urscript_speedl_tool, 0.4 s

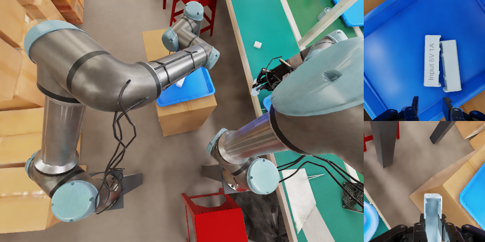R 403 660 369, -40 91 -5, -83 -34 45, 23. L 73 749 559, 0 100 0, -94 1 34, 40. Camera 764, 5 96 28, 100 -6 0

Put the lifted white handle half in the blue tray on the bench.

speedl(in_tool([-0.050, -0.272, -0.080, 0.31, -0.37, 0.68]), a=5) # right
rq_move(255) # right
speedl(in_tool([0.000, 0.000, 0.003, 0.00, 0.00, 0.00]), a=5) # left
rq_move(139) # left
